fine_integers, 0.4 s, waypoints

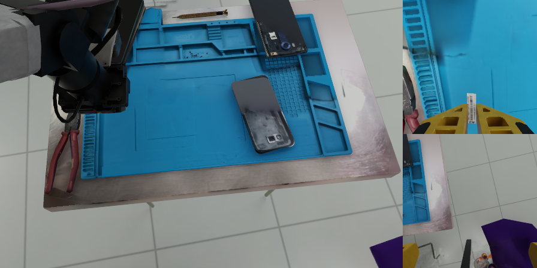R 277 -354 320, 47 1 -88, 1 -100 -1, 94. L 314 216 62, 20 -6 -98, 5 -100 7, 5. Camera 42 61 570, 40 1 -92, 3 -100 1
27713,-35405,32023,-30381,-62,-7568,9400,31397,21639,6190,30626,836,3089,533

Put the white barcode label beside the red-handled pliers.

27714,-35404,32032,-30379,-62,-7574,9400,31960,23014,4490,31090,1897,2825,150
